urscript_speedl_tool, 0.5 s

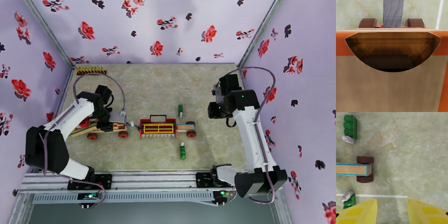R 229 681 373, -3 95 32, 100 0 9, 31. L -268 824 374, 12 99 -1, 7 -2 -100, 31. Camera 912, 2 88 48, 100 -2 0

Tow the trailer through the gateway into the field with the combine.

speedl(in_tool([0.000, 0.000, 0.000, 0.00, 0.00, 0.00]), a=5) # right
rq_move(170) # right
speedl(in_tool([-0.059, 0.000, -0.008, 0.00, 0.00, 0.00]), a=5) # left
rq_move(255) # left
